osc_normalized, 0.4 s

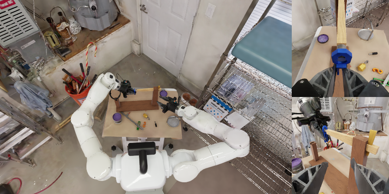R 469 -129 267, 63 71 -31, 75 -66 0, 39. L 550 58 227, 3 -71 -71, -100 -5 2, 12. Camera -99 3 1283, 50 -3 -86, -3 -100 2

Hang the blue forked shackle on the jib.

[0.000, 0.000, 0.000, 0.000, 0.000, 0.000, 0.06, 0.002, -0.045, -0.004, 0.000, 0.000, 0.000, 1.00]
